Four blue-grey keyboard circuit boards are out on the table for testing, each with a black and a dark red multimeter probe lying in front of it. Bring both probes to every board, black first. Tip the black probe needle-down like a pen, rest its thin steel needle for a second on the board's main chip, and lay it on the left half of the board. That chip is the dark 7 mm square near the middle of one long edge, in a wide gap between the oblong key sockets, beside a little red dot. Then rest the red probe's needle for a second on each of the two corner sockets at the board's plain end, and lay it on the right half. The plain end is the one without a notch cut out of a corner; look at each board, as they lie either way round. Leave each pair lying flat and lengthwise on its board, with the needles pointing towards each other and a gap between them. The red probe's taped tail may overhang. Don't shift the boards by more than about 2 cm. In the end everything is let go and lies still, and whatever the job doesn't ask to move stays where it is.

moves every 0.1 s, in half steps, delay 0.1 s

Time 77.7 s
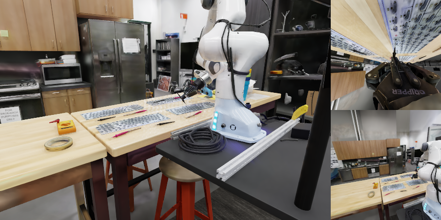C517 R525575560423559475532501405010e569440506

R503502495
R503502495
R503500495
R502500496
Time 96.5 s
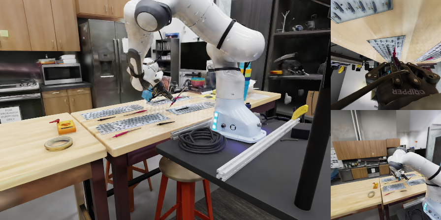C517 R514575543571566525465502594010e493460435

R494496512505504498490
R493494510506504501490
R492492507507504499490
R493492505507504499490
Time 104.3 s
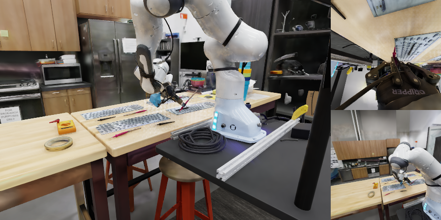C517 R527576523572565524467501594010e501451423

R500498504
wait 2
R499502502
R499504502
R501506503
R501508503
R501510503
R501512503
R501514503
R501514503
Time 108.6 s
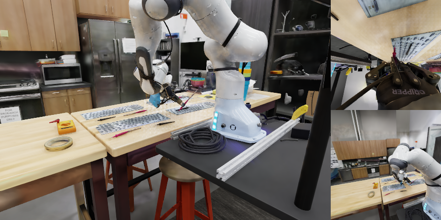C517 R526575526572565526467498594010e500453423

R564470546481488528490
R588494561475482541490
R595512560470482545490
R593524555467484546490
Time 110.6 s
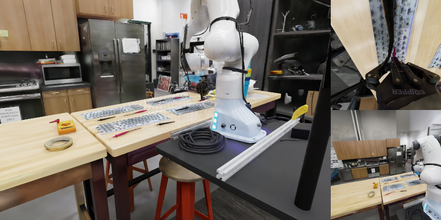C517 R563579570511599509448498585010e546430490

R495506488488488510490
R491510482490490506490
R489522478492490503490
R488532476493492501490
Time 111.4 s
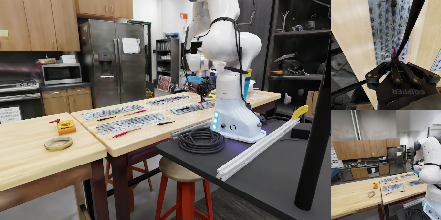C517 R563584571505600505446498584010e549432494

R497518485496492498490
R497510485496492498490
R495506484497492501490
R496504482497492501490
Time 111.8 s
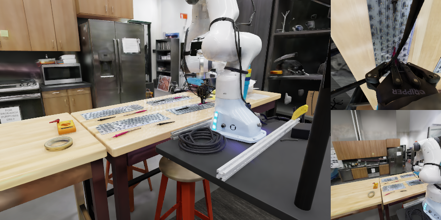C517 R563586571506600505446499584010e548434496

R495504479497492501490
R497504480496492498490
R498502481
R497502483
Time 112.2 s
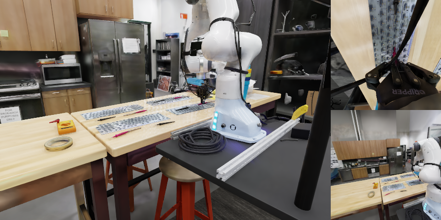C517 R563586570505600504444499583010e548434496

R497500487
R499496493
R501494498
R502494501
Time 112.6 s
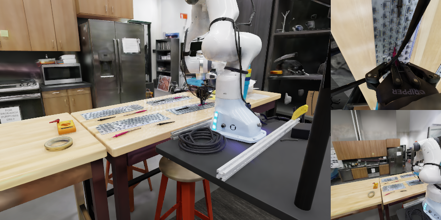C517 R562587569506600503443501582010e548434496

R502494501
R502496501
R502496501
R500496500
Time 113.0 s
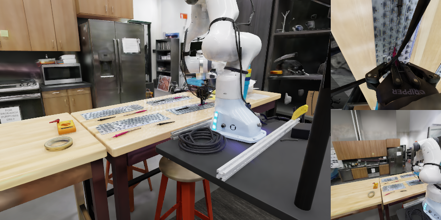C517 R562587569506600504443501582010e547434496

hold
hold
hold
hold
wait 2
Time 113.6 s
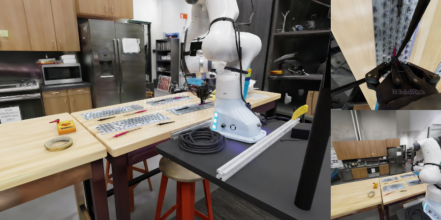C517 R562586569506600504442500582010e548434496

R500500500499502502516
R500500500499502502516
R500500500499502502515
R500500500499502502508
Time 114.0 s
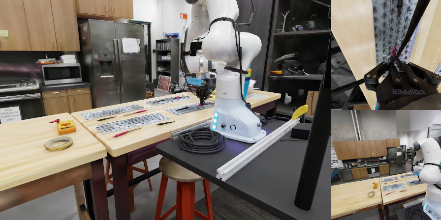C517 R562586569506600504442500582022e548434496

hold
hold
hold
hold
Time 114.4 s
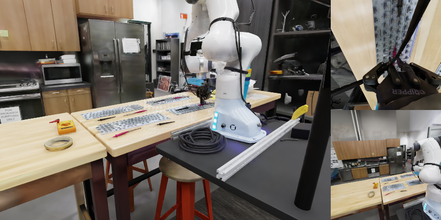C517 R563586569506600503443501582026e548434496

R496500503
R496500503
hold
hold
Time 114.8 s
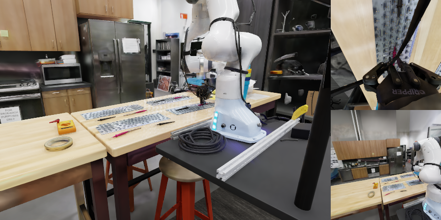C517 R562586569505600503443500582026e548433495

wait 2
R499496502
R499490502
R499468502
R500450500
R489440481
R475440460
R444458417
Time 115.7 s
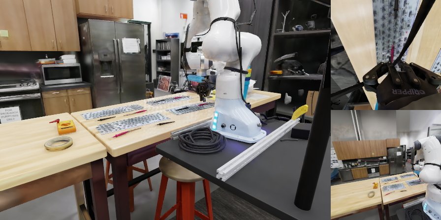C517 R562580569505600503443500582026e549430491

R420476380500502500500
R402490353
R398494344502504501500
R399494343
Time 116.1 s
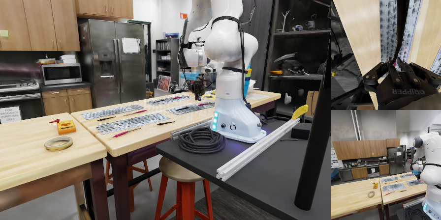C517 R550577555505600501444502583026e549425481

R398492344503504504500
R397490346504504506500
R396490348503504508500
R395490350503504508500
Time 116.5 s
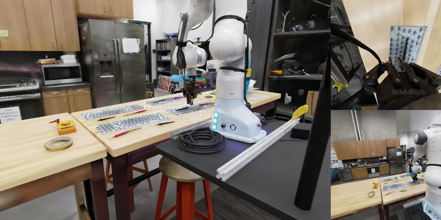C517 R535577533506600500445503583026e550420471

R395492350503506508500
R394492351503506508500
R392494351502506510500
R390494351502506510500
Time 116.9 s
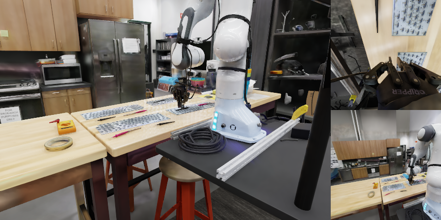C517 R520577511505600500446503584026e555417464

R390496351502504510500
R399500363501504507500
R411504376501504507500
R437514412499504506500
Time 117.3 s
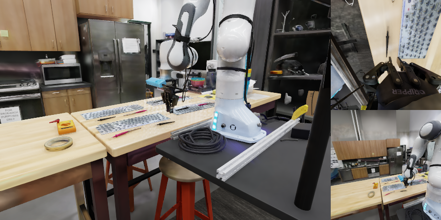C517 R504576490503600500447501585026e554416459

R458526442500504504500
R481538472
R492546489
R496542498
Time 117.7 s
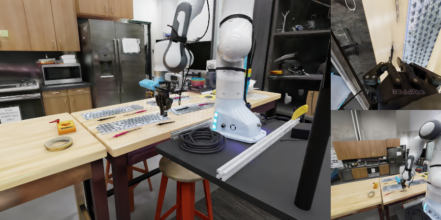C517 R498578481501600499449501586026e549417457

R496534503
R495524504
R492514507
R491510509
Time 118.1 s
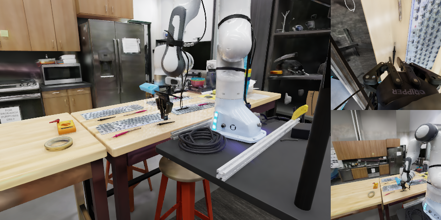C517 R499582480501600499450502586026e543418457

R491508509
R491508509
R493508505
R496508503
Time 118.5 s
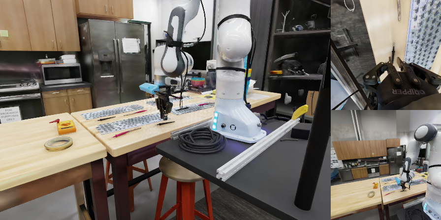C517 R498582480501600500449501586026e542419457

R497506501
hold
hold
hold
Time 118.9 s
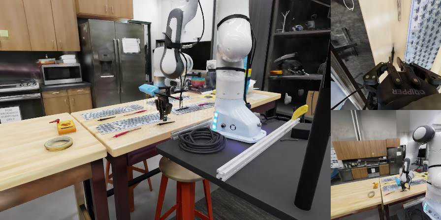C517 R497583481501600500448500586026e540419457

hold
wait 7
R501502498
R504508497
R505516498
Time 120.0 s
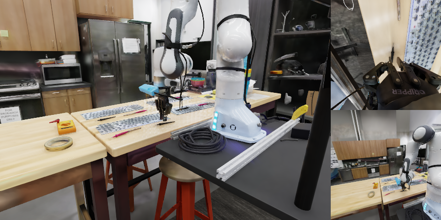C517 R497583481501600500449500586026e539420457

R507522495
R510528498
R512528499
R511526501
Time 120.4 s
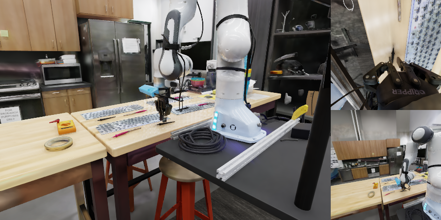C517 R497585480500600500449500586026e538420458

R508522502
R504518500
R504514502
R502510501
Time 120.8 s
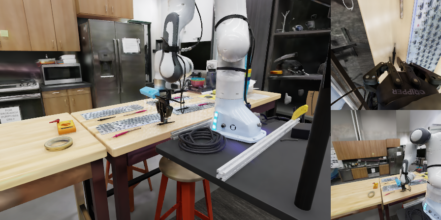C517 R498586480500600500449500586026e535421459

R502510501
R500508500
R501508503
R499506502
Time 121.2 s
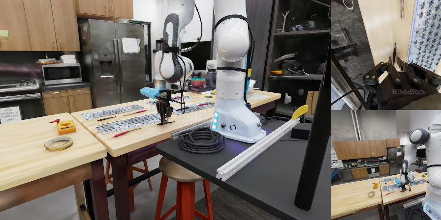C517 R498587480500600500449500586026e534422459

R499504502
hold
hold
hold
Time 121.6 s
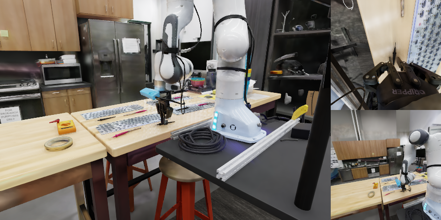C517 R498588481501600500449500586026e533422460

hold
hold
R500498500499500502474
R501498498499500502474
R500498500500500500477
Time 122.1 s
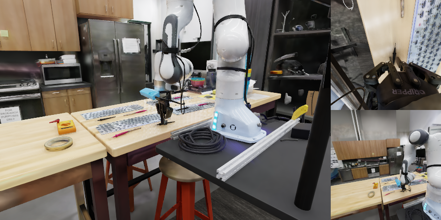C517 R498588481500600500449500586018e533422460

R502498501500500500486
R503494499500500500489
R501488498500500500489
R501470498500500500489
R501454498
